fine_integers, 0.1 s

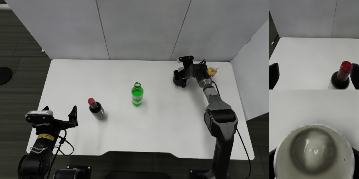R 561 -232 75, 40 9 -91, 20 -98 -1, 87. L 238 318 334, 89 6 -46, 6 -100 -2, 100. Camera 56 21 942, 42 3 -91, 4 -100 -1
56115,-23156,7515,-30103,-3046,-6452,8745,23814,31753,33422,-26423,-683,-16117,10011

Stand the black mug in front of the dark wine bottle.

56596,-23184,10748,-30015,-3037,-6881,4667,23815,31762,33414,-26423,-693,-16118,10107
